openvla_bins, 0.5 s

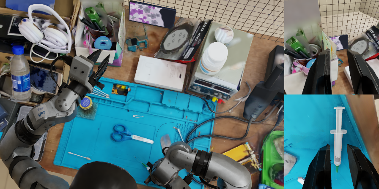R 45 238 973, -7 30 95, -65 71 -27, 21. L -102 -102 860, 50 -78 39, 86 48 -14, 22. Camera 1021, 0 -28 -96

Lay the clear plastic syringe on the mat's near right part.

142 99 75 128 128 128 70 128 128 128 128 128 128 70
